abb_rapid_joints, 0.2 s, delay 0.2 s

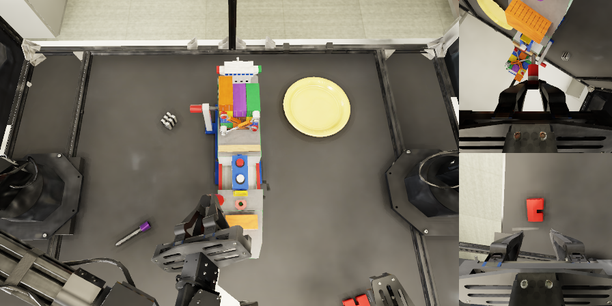R joints 51 6 32 3 59 33, -240 -281 65, 5 -8 -100, 96 26 3, 52. L joints -31 23 -7 54 99 31, -53 45 217, 85 -12 -52, -17 86 -48, 19. Camera -119 9 684, 32 0 -95, -1 -100 -1
T_ROB_R: MoveAbsJ [51.0,5.6,31.8,3.1,59.3,33.4], vmax, fine, tool0;
T_ROB_R: g_MoveTo 52.0;
T_ROB_L: MoveAbsJ [-30.7,23.3,-6.7,53.6,99.3,30.8], vmax, fine, tool0;
T_ROB_L: g_MoveTo 19.1;

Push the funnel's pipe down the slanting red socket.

T_ROB_R: g_MoveTo 51.7;
T_ROB_L: MoveAbsJ [-28.6,40.5,-31.6,57.6,109.3,67.0], vmax, fine, tool0;
T_ROB_L: g_MoveTo 0.0;
